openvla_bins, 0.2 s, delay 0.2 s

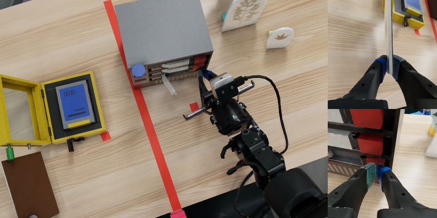R 83 -83 792, -44 -78 44, 89 -44 10, 0. L -259 218 698, 4 -71 70, 87 -31 -37, 4. Camera 817, 0 -22 -98

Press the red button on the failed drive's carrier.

128 138 121 123 130 124 36 129 129 129 128 129 129 0
